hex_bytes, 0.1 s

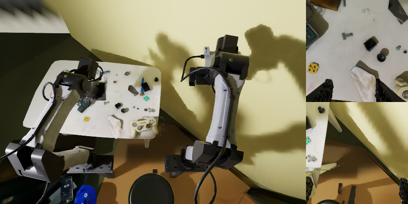R 215 550 417, -4 88 47, 100 3 2, 94. L -231 662 401, 2 93 37, 100 -5 6, 47. Camera 862, 2 87 49, 100 -3 0

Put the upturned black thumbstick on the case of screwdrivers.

8008008008008008000007B885E88C8117F17CE947
